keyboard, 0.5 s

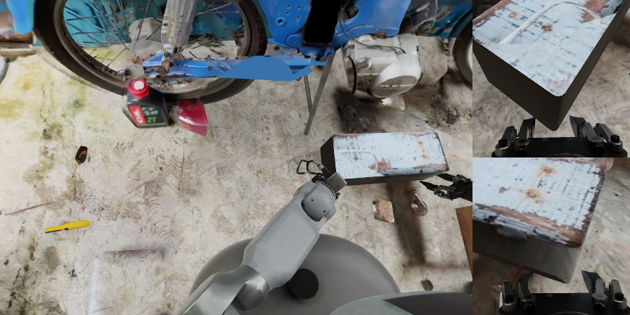R 761 892 260, -27 78 57, 90 0 44, 66. L 389 891 236, 48 79 38, 63 -1 -78, 46. Camera 934, 8 94 33, 100 -9 0

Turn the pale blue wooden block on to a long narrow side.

R> a7 r13 w22 x1 L> d7 r15 w24
